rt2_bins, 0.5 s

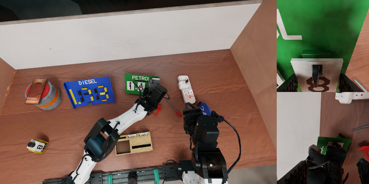R 244 -275 264, 86 -9 -50, -51 -13 -85, 58. L 451 -158 94, 79 -18 -59, -22 -98 0, 43. Camera 49 -50 878, 45 -3 -89, -10 -99 -2

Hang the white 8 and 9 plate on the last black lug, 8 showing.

0 128 128 128 128 128 128 99 129 127 127 127 128 128 161
